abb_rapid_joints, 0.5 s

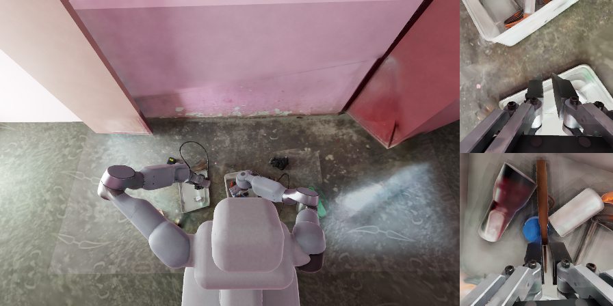R joints -24 72 -52 70 -33 -25 -64, 371 -32 26, 0 0 -100, 86 52 0, 7. L joints -28 -40 111 -96 -26 1 25, 382 186 180, 3 -38 -93, -94 31 -16, 12. Camera -27 28 1550, 42 1 -91, -1 -100 -2
T_ROB_R: MoveAbsJ [-23.8,72.4,-52.4,69.7,-33.5,-24.8,-63.8], vmax, fine, tool0;
T_ROB_R: g_MoveTo 7.2;
T_ROB_L: MoveAbsJ [-28.3,-39.8,111.2,-96.1,-26.4,1.1,24.8], vmax, fine, tool0;
T_ROB_L: g_MoveTo 11.9;

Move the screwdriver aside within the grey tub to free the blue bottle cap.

T_ROB_R: MoveAbsJ [-22.0,70.2,-52.1,75.5,-33.5,-27.1,-67.5], vmax, fine, tool0;
T_ROB_R: g_MoveTo 0.0;
T_ROB_L: g_MoveTo 11.7;
